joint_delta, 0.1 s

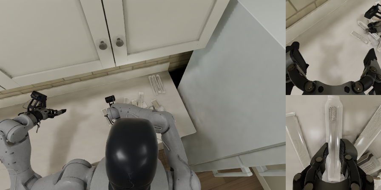R joints 23 -109 -38 -67 62 41 25, 448 164 20, 37 17 -92, 41 -91 -1, 23. L joints 111 -31 -161 -116 -7 -18 -81, 354 460 309, 76 -29 -58, -34 -94 2, 121. Camera 22 -35 1120, 47 0 -88, 5 -100 2

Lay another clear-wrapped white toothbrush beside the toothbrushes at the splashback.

R562514529474508512529477
